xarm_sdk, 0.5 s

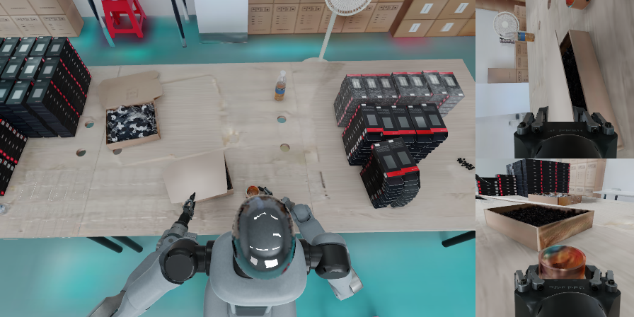R 420 -12 19, 53 79 -31, 83 -55 1, 72. L 359 269 124, 90 -24 -36, -35 7 -93, 43. Camera -149 49 1437, 48 0 -88, -1 -100 -1
right.set_servo_cartesian([420.2, -12.0, 18.8, 178.5, -72.2, 57.9])
right.set_gripper_position(601)
left.set_servo_cartesian([358.8, 269.2, 123.9, -111.1, -1.2, -104.2])
left.set_gripper_position(356)

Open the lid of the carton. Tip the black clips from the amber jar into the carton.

right.set_servo_cartesian([426.7, -0.5, 57.3, 179.6, -72.2, 57.8])
right.set_gripper_position(483)
left.set_servo_cartesian([386.4, 273.9, 199.1, -112.7, -2.2, -109.8])
left.set_gripper_position(351)
